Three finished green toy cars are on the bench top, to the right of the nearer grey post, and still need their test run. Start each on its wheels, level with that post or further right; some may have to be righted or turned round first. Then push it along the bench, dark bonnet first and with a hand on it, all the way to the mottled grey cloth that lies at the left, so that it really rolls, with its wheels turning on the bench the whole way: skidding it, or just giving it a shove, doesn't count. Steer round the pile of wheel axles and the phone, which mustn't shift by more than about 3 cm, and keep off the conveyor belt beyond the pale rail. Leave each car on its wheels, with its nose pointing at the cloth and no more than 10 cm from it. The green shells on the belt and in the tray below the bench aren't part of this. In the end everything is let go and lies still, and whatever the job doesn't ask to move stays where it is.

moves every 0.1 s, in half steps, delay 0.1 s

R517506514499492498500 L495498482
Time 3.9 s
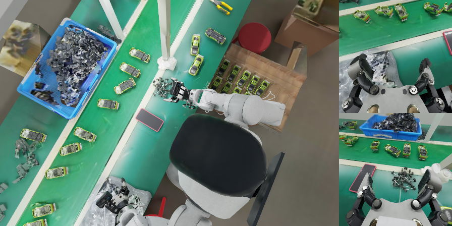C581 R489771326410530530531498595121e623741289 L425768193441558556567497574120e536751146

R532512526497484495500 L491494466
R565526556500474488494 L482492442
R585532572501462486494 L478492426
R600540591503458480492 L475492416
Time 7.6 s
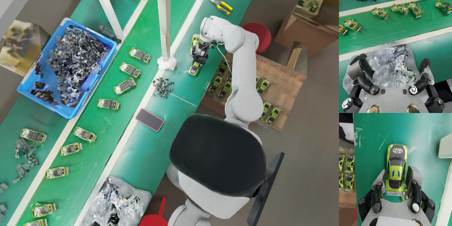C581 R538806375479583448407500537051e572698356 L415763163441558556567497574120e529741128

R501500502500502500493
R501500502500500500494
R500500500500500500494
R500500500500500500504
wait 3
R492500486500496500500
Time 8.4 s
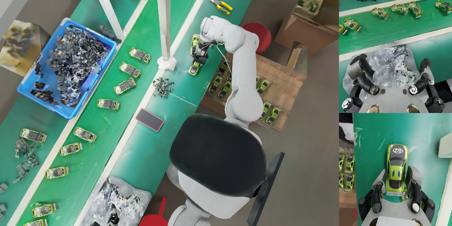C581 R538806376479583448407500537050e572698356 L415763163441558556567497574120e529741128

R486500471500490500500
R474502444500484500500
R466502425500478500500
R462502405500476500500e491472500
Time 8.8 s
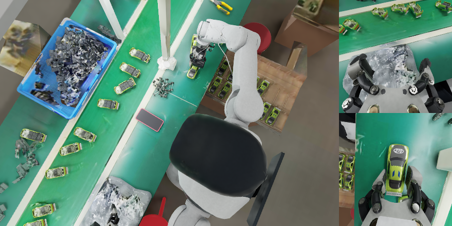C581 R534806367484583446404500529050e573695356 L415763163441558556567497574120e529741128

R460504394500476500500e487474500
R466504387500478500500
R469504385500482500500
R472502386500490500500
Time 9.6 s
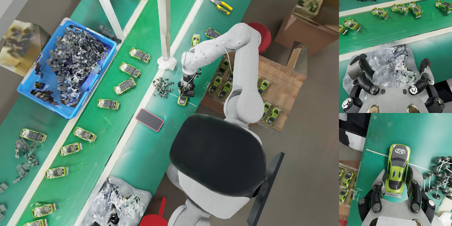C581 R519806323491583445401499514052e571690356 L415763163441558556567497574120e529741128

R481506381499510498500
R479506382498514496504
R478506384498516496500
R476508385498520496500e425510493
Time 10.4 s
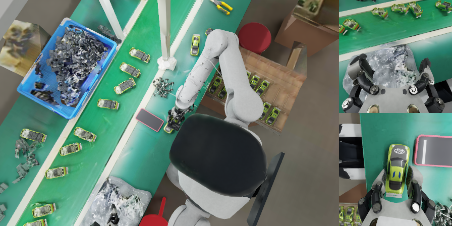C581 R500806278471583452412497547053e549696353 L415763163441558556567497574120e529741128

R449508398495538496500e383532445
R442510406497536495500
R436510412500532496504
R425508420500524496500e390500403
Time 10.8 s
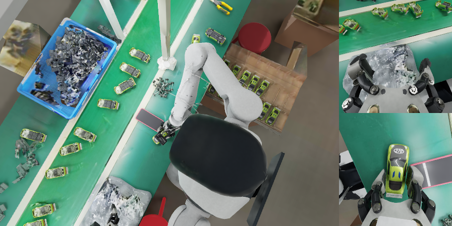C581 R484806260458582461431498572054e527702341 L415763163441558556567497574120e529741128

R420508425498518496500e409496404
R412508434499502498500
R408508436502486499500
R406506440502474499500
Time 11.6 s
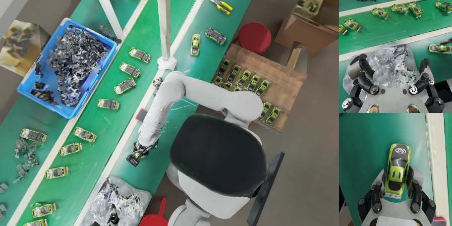C581 R448807231469582452417502556055e501699306 L415763163441558556567497574120e529741128

R449508464504468503500
R466508475503478501500e489506429
R476508486505484502500
R488502500505492502514
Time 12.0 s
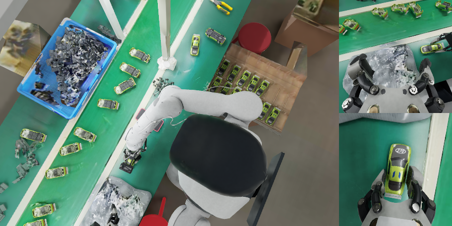C581 R439807222480582446407501537054e498701292 L415763163441558556567497574120e529741128

R495496507504498503514
R497496506503500501510
hold
hold
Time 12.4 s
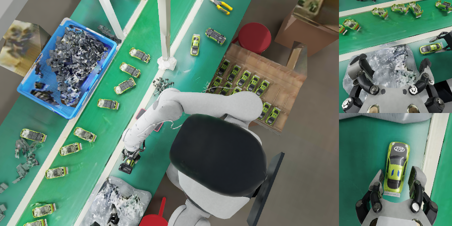C581 R438807223480583448406499534067e498699289 L415763163441558556567497574120e529741128

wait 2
R504476503
R505454504
R520438546
R541436584503498501500
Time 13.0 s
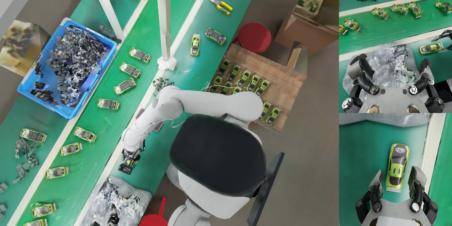C581 R440801224481583447406500534067e498694292 L415763163441558556567497574120e529741128

R561456612508496498505
R574478619511496496505e532434583
R581494624515496494506e537446580
R581494620513496495500
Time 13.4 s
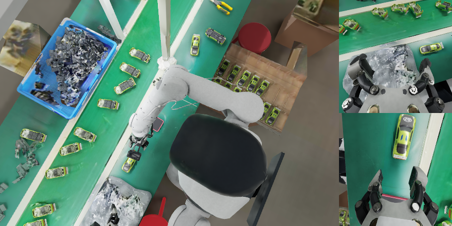C581 R453794246484586452405500531072e503678307 L415763163441558556567497574120e529741128

R581494620514494497500
R582494621514494497500
R579494621513496495500
R579496621513496495500e558468564
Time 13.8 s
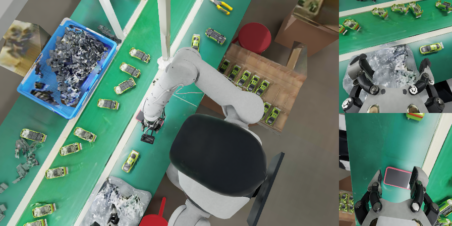C581 R471793270489591460403500526074e512668319 L415763163441558556567497574120e529741128

R581496620514496497506e563472566
R584496616514496497506
R582494617514496497506
R583494619514496497500
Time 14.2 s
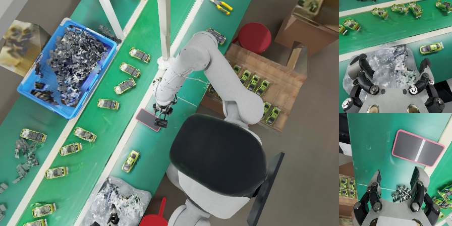C581 R487793294493595470402499521080e524662330 L415763163441558556567497574120e529741128

R583496619514496497500e572480545
R582496617513496495500e577484545
R581496615512498498505
R582494617512496498505
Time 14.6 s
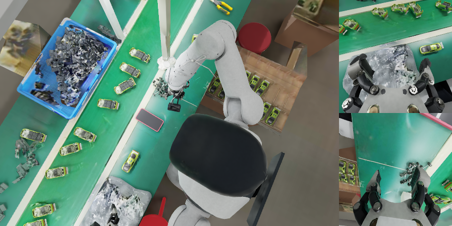C581 R504792319497598480401500516083e537658338 L415763163441558556567497574120e529741128

R582496617512496498505
R581496620515498499500
R576498623515498499500e563496520
R572498625513496500500e559504520
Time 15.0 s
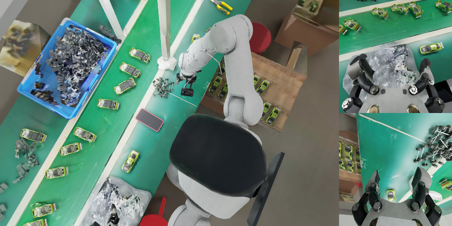C581 R521791344499600490401500511088e548655341 L415763163441558556567497574120e529741128

R560502627513496500505
R554504632515496499505
R543510638515496499505
R540514640515496499500
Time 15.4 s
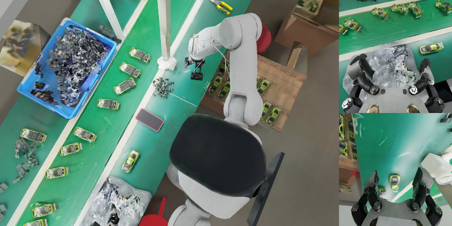C581 R533792370500600501400500507092e556657345 L415763163441558556567497574120e529741128

R528516640513496500500e514552529
R520518637512496498500e510562531
R506518620511496499500
R500518605509496500500
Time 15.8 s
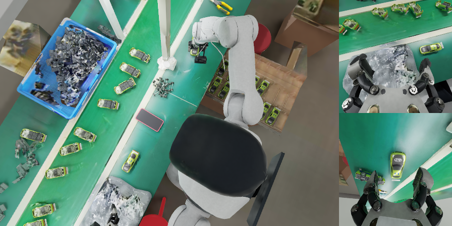C581 R537794399500599510400500503094e557667350 L415763163441558556567497574120e529741128

R497516574507498501500
R501512552
R501508522
R502504508
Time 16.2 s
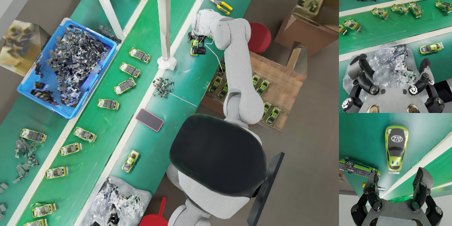C581 R537797413500599515400500502094e555676353 L415763163441558556567497574120e529741128

R501504497
hold
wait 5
R503524496502502499500
R503546494502506499500
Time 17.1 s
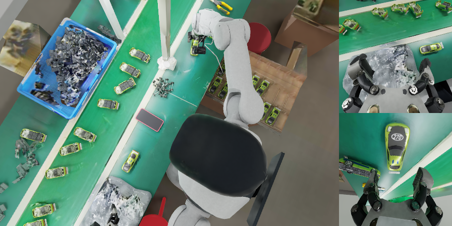C581 R537798413500599515400500502094e555678353 L415763163441558556567497574120e529741128

R506554494500504500494
R506548499500502500494
R504528500499502498488
R502510499499500498488
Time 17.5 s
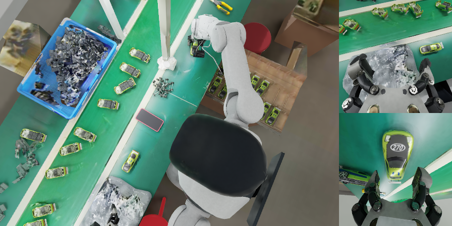C581 R537807412500599515400500504087e554684354 L415763163441558556567497574120e529741128

R498500501500500500488
R498498501500500500488
R498498501500500500488
R498498501500500500488
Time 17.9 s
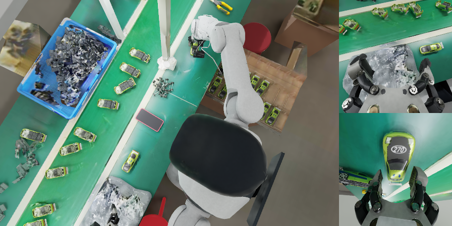C581 R538808412501599515400500504070e553685354 L415763163441558556567497574120e529741128

R498498501500500500488
R499498503502500499488
R499498503502500499488
R498498501500500500488
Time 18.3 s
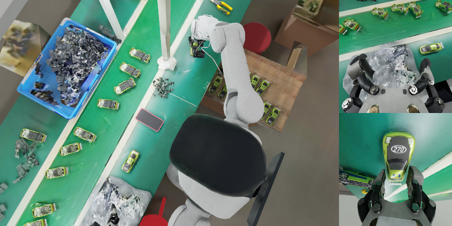C581 R538808412501599515400500504054e553685354 L415763163441558556567497574120e529741128

R498500501500500500492
R498500501500500500494
R500500500500500500494
R500500500500500500504
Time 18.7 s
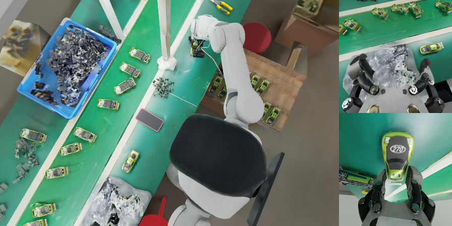C581 R538808413501599515400500504051e553685354 L415763163441558556567497574120e529741128

hold
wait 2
R498500483498500501500
R497502465494500501500
R494504439476500502500
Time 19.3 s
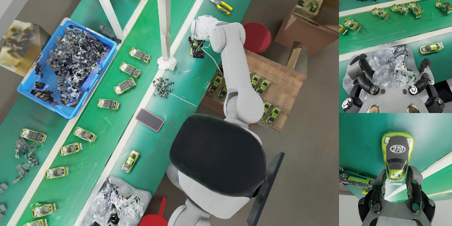C581 R537808411501599514400500504051e553685354 L415763163441558556567497574120e529741128

R492504422462500500500
R493502424454500503500
R492500427447502504500
R492498431446502502500
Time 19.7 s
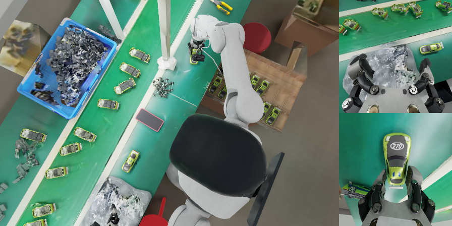C581 R536807395499599484400500504051e553687354 L415763163441558556567497574120e529741128

R492500431446502502500
R492504418454502503500
R492508402462502500504
R490510385477504499500
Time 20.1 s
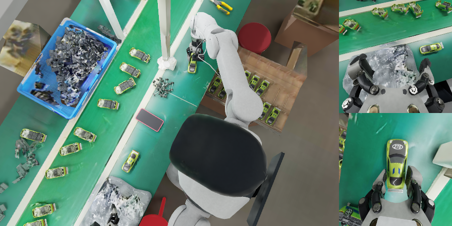C581 R533806379495586449400499507050e552697354 L415763163441558556567497574120e529741128

R488512377494504497500
R486510373499506498504
R484506374497506499504e534448504
R482504380500506500500e537462505
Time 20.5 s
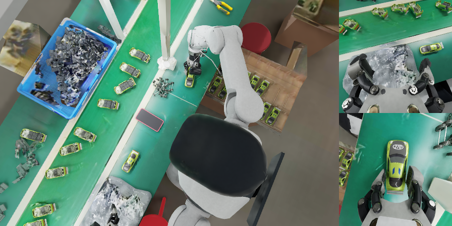C581 R529807355494583444401499510055e553688354 L415763163441558556567497574120e529741128

R479502377500508500500
R477502378499510498504
R474500382499508498500
R473500383500508500500
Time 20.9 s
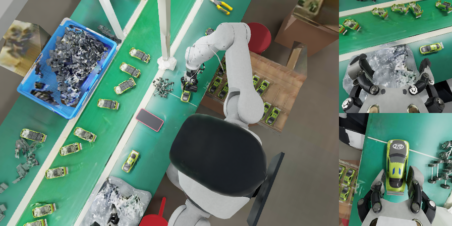C581 R523808330490583445402500517057e557682354 L415763163441558556567497574120e529741128

R471500384500510500500
R467500386499510498500e494518501
R465502385497510499500e484526500
R460502385498512501500
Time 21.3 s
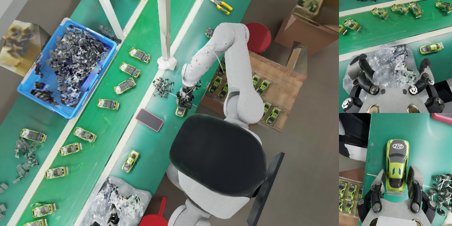C581 R516808307485583446403500526057e555684354 L415763163441558556567497574120e529741128

R459502388500512500500
R456502390499512498500
R456504390499512498500
R451504390499512498500
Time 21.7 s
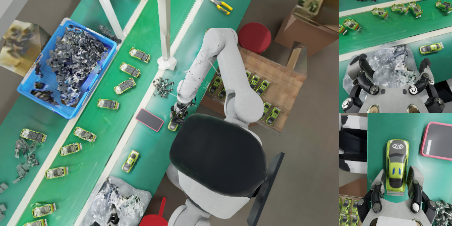C581 R505808284479582447407499536057e545690352 L415763163441558556567497574120e529741128

R449504394499512498500
R445504395502512499500e404528445
R442504397502512499500e400522434
R439504401502506499500
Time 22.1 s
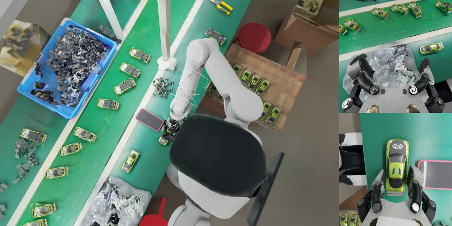C581 R493808262473582450412499547057e529697343 L415763163441558556567497574120e529741128

R436506403500506500500
R431506403
R430506406e424506407
R428506409502494499500e427492396
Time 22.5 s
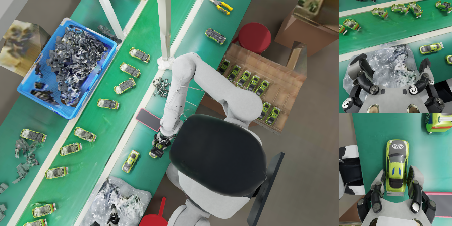C581 R479808242471582450414500550057e514702329 L415763163441558556567497574120e529741128

R427506412503490501500
R427506417503488501500
R429506420503488501500e459492392
R438508436504488503500e469490401
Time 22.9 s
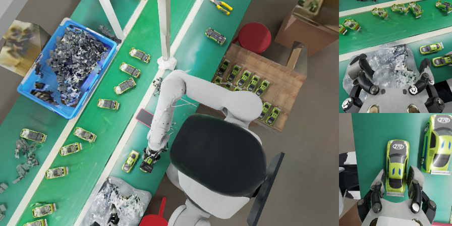C581 R465808222476582447410502544057e503702309 L415763163441558556567497574120e529741128

R447508449506486503500
R460508469505490502500
R470508482504492503500
R481502499504496503514
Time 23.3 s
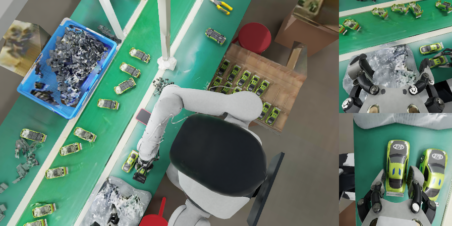C581 R457808209481582446406501535057e499701293 L415763163441558556567497574120e529741128

R490496510505500502512
R492496511503502501508
R497498504
Re498492492
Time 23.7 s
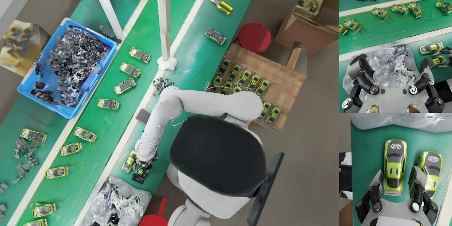C581 R455807210481582447406500534068e498700291 L415763163441558556567497574120e529741128

Re498492492
hold
hold
hold
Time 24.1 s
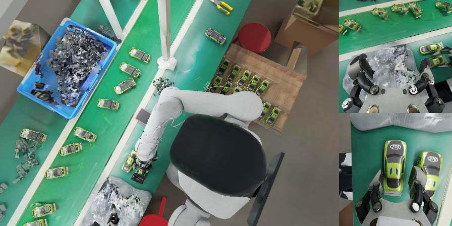C581 R455807210480582447406500535068e498698291 L415763163441558556567497574120e529741128

R502478504
R504456507
R519438542503498501500
R539432576506494499500
R554452607512486498500
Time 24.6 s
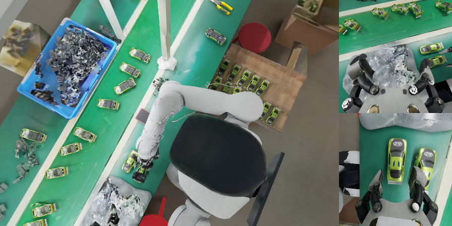C581 R459799216482583448406500533068e499690296 L415763163441558556567497574120e529741128

R562476619518480495500
R567494627522478495506
R566498626521478497506
R566500626520478496505e534454550
